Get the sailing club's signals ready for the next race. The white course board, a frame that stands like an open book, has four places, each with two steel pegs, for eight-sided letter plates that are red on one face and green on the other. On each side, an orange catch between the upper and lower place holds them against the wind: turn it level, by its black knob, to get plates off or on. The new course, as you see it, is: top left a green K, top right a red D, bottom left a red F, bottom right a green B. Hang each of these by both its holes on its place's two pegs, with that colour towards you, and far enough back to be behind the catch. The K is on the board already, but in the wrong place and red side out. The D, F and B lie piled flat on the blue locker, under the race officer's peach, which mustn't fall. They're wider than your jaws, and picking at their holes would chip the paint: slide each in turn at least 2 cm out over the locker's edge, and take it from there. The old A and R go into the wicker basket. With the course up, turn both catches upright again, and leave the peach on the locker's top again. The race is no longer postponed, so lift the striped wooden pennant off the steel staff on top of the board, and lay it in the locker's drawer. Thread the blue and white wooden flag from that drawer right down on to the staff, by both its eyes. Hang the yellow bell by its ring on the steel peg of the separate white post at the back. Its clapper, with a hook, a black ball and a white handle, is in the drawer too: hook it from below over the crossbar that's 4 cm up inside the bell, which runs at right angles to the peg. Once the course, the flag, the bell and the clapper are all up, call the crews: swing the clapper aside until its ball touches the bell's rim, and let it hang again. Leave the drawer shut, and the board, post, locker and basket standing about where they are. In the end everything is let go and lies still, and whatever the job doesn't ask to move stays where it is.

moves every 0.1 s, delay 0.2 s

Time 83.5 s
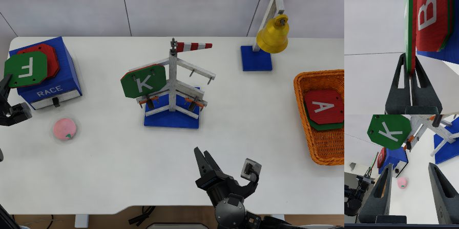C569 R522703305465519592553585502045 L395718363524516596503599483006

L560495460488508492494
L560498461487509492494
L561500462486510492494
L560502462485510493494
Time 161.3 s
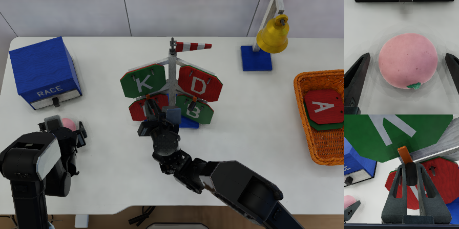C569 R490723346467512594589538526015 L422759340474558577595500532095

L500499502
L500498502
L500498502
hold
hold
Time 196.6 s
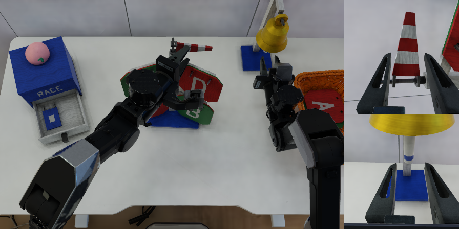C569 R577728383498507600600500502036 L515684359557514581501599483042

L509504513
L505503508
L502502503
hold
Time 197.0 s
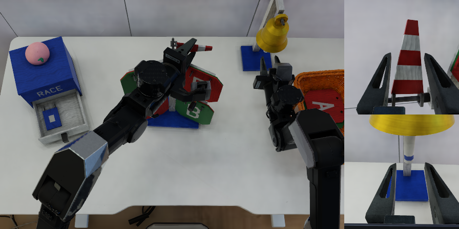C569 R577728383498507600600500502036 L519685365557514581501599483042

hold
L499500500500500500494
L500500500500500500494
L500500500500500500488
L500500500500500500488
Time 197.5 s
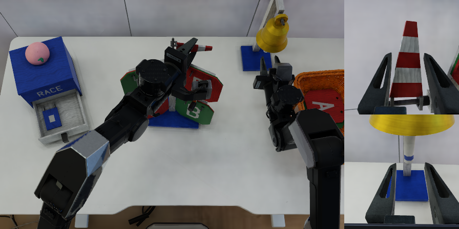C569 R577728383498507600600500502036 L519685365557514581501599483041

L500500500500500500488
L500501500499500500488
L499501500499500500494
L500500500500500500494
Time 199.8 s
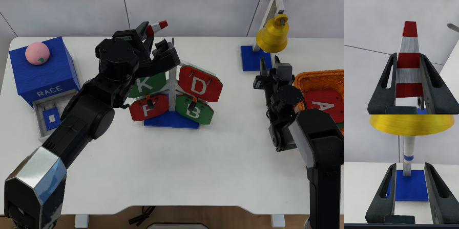C569 R577728383498507600600500502036 L493665364532525591535586464028

L451550492480476482500
L453551491481475482500
L455553489482474482500
L457555488483474483500
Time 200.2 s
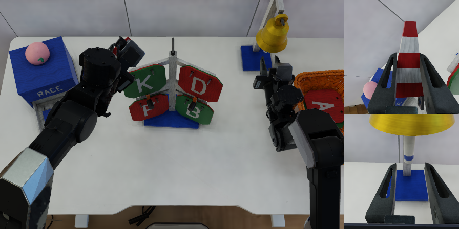C569 R577728383498507600600500502036 L471686361510548587574555461028

L457556487483473483500
L457556486484473484500
L457556485486473485500
L457558484487473487500
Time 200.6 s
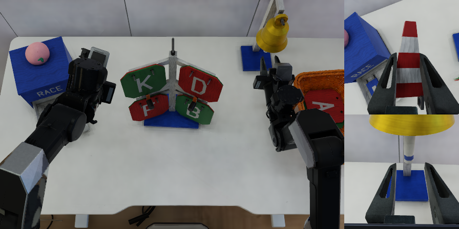C569 R577728383498507600600500502036 L457704356497564577594528481028

L457558485488473487500
L458551489491478490500
L459545491494482493500
L470538500498489496500
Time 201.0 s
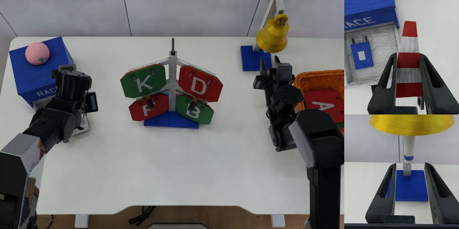C569 R577728383498507600600500502036 L441725350486578561599506516028

L480534508499495498500
L489533511
L494533509
L497532504
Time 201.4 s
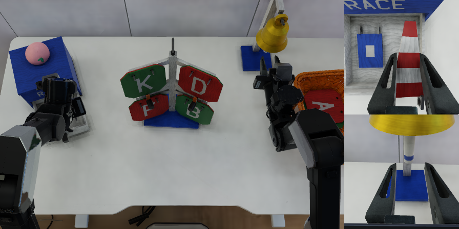C569 R577728383498507600600500502036 L429741350482581555595499532028

L499531501
L499528499
L499524499
L499515498
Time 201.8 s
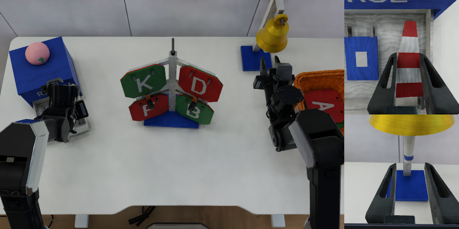C569 R577728383498507600600500502036 L428753353482581555595499532028

L500506499
hold
hold
hold
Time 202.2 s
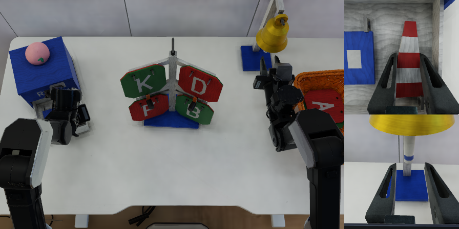C569 R577728383498507600600500502036 L428758352482582554595500532028

L500500501500500500514
L500499501500500500513
L500500500500500500509
hold
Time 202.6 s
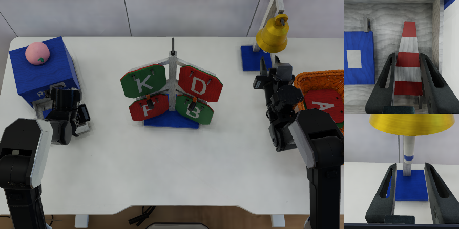C569 R577728383498507600600500502036 L428758352482582554595500532031

hold
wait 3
L501489497
L502478494
L494468491500500500500
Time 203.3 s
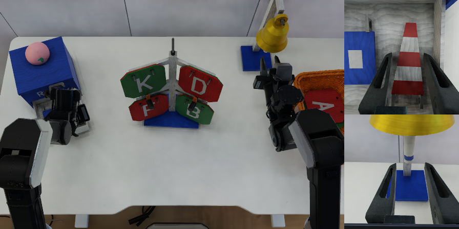C569 R577728383498507600600500502036 L427758351481582553595500533040

L486465489498500499500
L473476486495500498500
L463485486494499498500
L467493487495498498500
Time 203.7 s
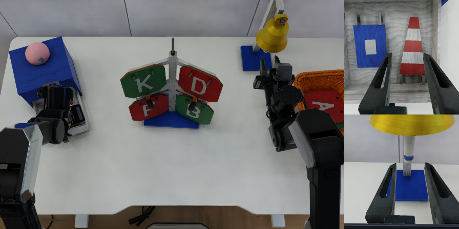C569 R577728383498507600600500502036 L425748347484585551595500531040

L475495490496498499500
L488496495
L495497499
hold
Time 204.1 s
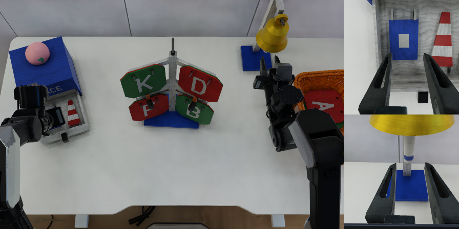C569 R577728383498507600600500502036 L415746342485588545595500532040

hold
hold
L499507504500500500514
L497514509500500500514
L497521510499500500509
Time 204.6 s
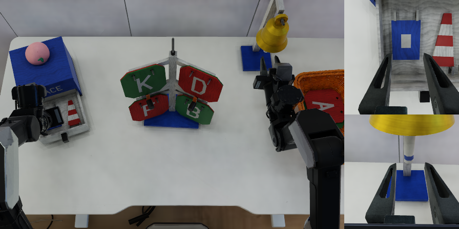C569 R577728383498507600600500502036 L414745342485588545595500532043

L497524507
L498521504
L499519501
L499517498
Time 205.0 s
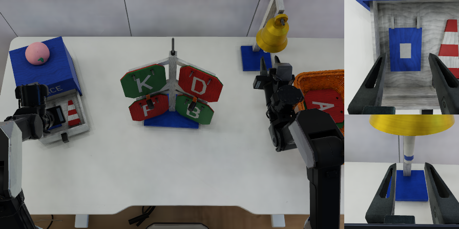C569 R577728383498507600600500502036 L413752346485588545595500532054

L499516498
L499510498
L499506498
L499503499
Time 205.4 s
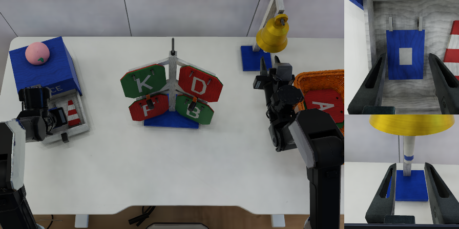C569 R577728383498507600600500502036 L413756346485588545595500532054

L499502499
L499502499
L499502499
L500502499
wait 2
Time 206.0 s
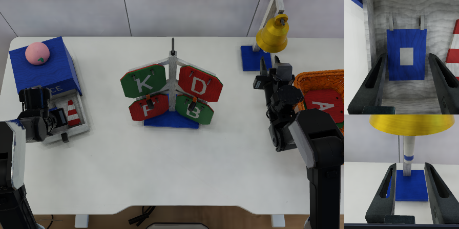C569 R577728383498507600600500502036 L413757346485588545595500532054

hold
L500500500500499500460
L500500500500499500460
L500500500500500500460
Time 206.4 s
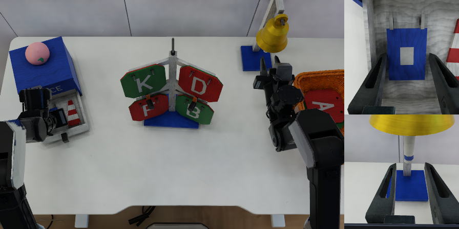C569 R577728383498507600600500502036 L413758346485588545595500532049

L500500500500500500460
L500500500500500500460
hold
hold
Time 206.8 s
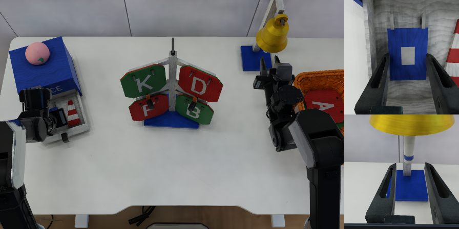C569 R577728383498507600600500502036 L413758346485588545595500532045

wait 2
L500488499
L501477497
L503466496
L505458500504499500490
L518453501509497498490
L531451500512496496490
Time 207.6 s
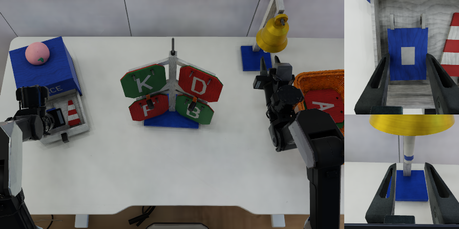C569 R577728383498507600600500502036 L413751343485589543595500533045

L544449498515497492490
L549450496516497489490
L552450497516498485490
L553450499516499483490
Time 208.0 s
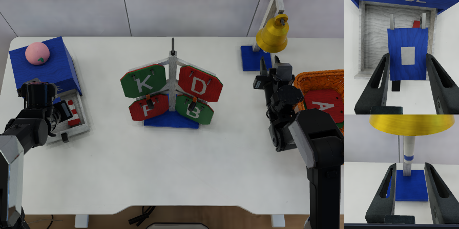C569 R577728383498507600600500502036 L423736344487584553592490538045

L553450499515501481490
L554450500515503480490
L553449502514504478490
L553447503514504477490
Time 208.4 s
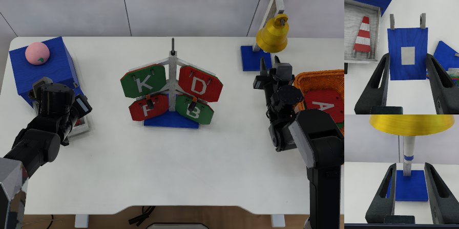C569 R577728383498507600600500502036 L443718343503573569584462537045

L551446504512505477490
L552447503511506477490
L551446505511506477490
L552447505510507477490
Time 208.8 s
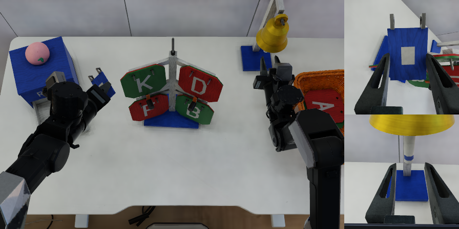C569 R577728383498507600600500502036 L463701345526556579569432526045

L552448507509506477490
L553451509508506477490
L554455511507505477490
L554457512506504477490
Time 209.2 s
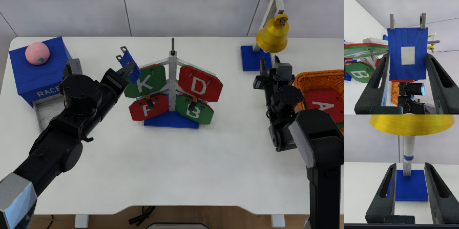C569 R577728383498507600600500502036 L484678348547530583541409510045

L548466512505502480490
L543473511504501482490
L532482508503500486490
L525486506502499490490
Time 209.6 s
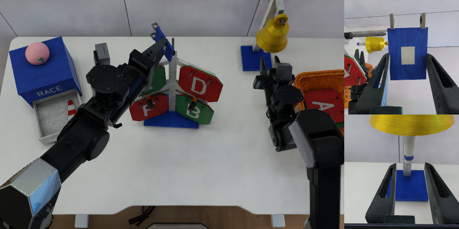C569 R577728383498507600600500502036 L503664353556509582512401502045

L513491503501499495490
L506492500
L501496499
L500496499
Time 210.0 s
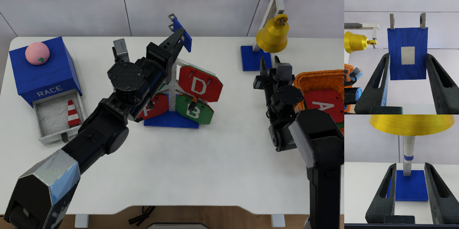C569 R577728383498507600600500502036 L511661356556502583501400501045

L500496499
L500496499
L500496499
L500497499
L500498499
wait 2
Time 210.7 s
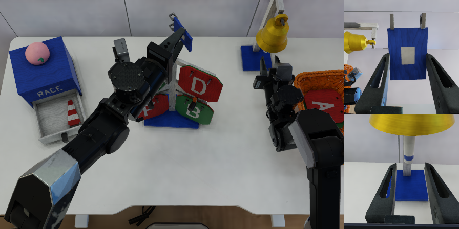C569 R577728383498507600600500502036 L511660356556501583501400501045

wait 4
L501508499501500500490
L503515498502500501490
L503521499
L503521500
L501517500
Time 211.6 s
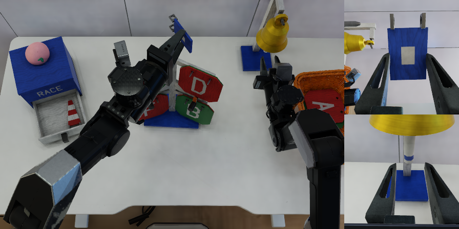C569 R577728383498507600600500502036 L512661355556498583500400498045

L501517501
L501512501
L501508501
L500505501
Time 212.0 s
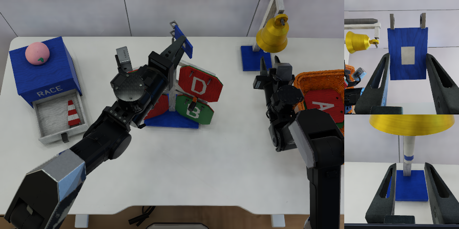C569 R577728383498507600600500502036 L512666355556498583500400497045

L500504501
L500504501
L500504501
L500503501
L500502501
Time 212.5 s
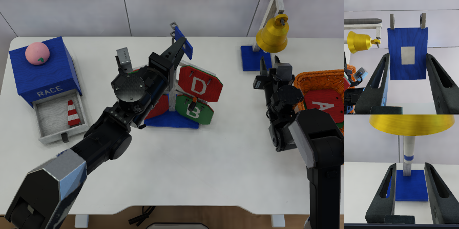C569 R577728383498507600600500502036 L512667355556498583501400498045

hold
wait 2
L499502500
L498504501
L499503501
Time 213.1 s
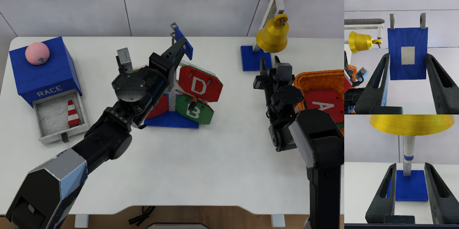C569 R577728383498507600600500502036 L512668355556499583501400498045

hold
L499503500
L499506500
L500510500
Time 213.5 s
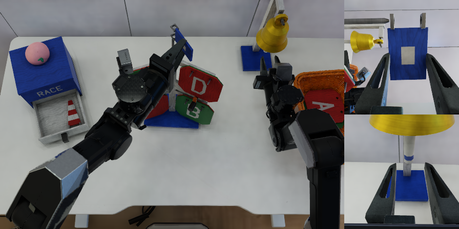C569 R577728383498507600600500502036 L512669355556499583501400498045

L500510501
L500512501
L500514501
L501512501
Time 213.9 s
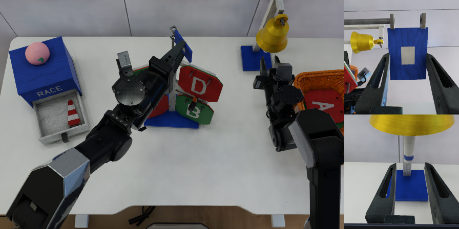C569 R577728383498507600600500502036 L512670355556497583500400497045

L501510501
L501504501
L501504501
L501504501
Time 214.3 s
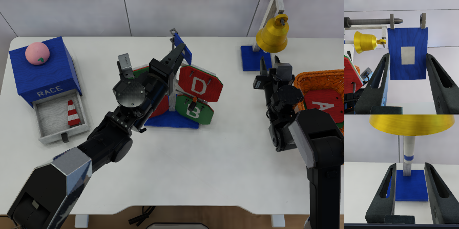C569 R577728383498507600600500502036 L512673355556498583501400497045

L501504500
L501503500
L500503501
hold
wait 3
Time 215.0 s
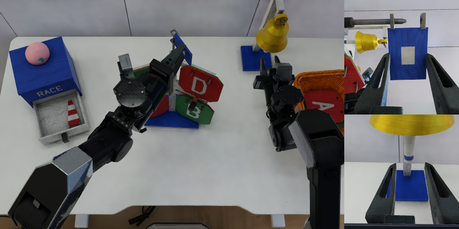C569 R577728383498507600600500502036 L512674355556499583501400498045

hold
L499505500
L499509500
L499512500
L499512501
L499510501
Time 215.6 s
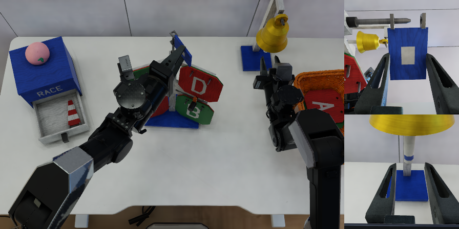C569 R577728383498507600600500502036 L512675355556498583501400497045

L499508501
L499509500
L499510500
L499513500
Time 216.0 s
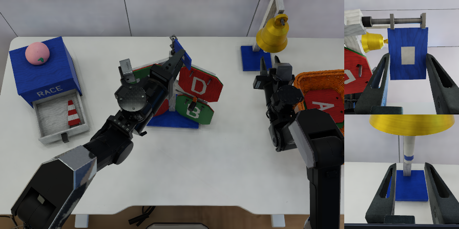C569 R577728383498507600600500502036 L512679355556499583501400498045

L499513500
L499508500
hold
hold
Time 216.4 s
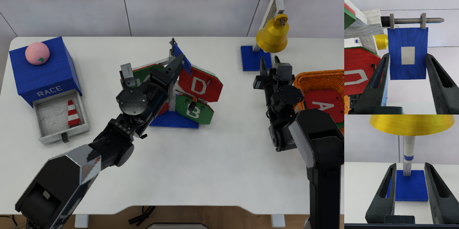C569 R577728383498507600600500502036 L512684355556499583501400498045

hold
L499500500500500500514
L499499500500500500508
L500499500500500500506
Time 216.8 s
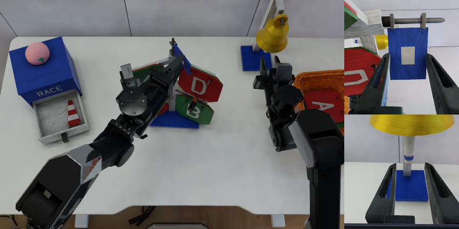C569 R577728383498507600600500502036 L512684355556499583501400498045

L500497500
L501497499
L501497499
L500497499
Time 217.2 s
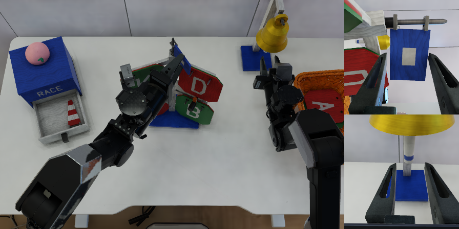C569 R577728383498507600600500502036 L511685355556499583501400498053

L500498500
L495499493
L490499485
L485496478
L482492475
L474499474500499505500
L468508475499499510500
